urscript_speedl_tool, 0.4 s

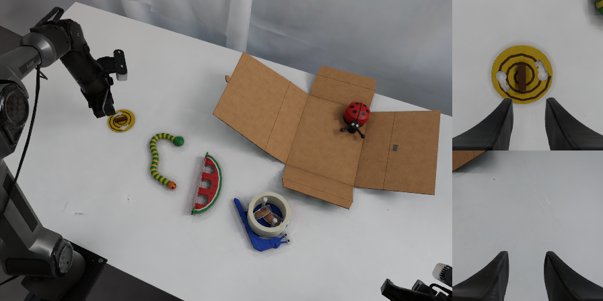R 332 581 60, 34 77 54, 85 0 -53, 28. L -292 652 498, 9 100 0, 28 -2 -96, 26. Camera 732, 0 87 49, 100 0 0

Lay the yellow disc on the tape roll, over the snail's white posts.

speedl(in_tool([0.000, 0.000, 0.000, 0.00, 0.00, 0.00]), a=5) # right
rq_move(187) # right
speedl(in_tool([-0.001, -0.002, 0.000, 0.00, 0.00, 0.00]), a=5) # left
rq_move(188) # left
